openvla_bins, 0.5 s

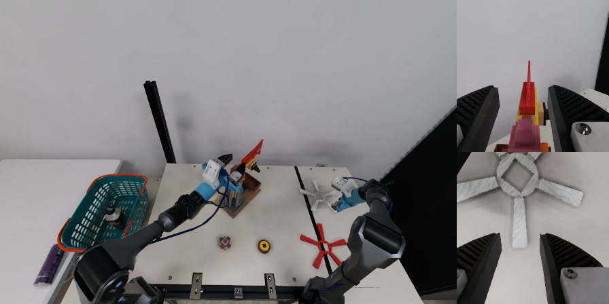R 520 242 882, -1 44 90, 82 -51 26, 41. L 31 37 712, 64 -57 52, 77 48 -42, 47. Camera 853, 3 -70 -71

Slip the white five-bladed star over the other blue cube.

132 133 129 125 129 135 108 128 128 128 128 128 128 127
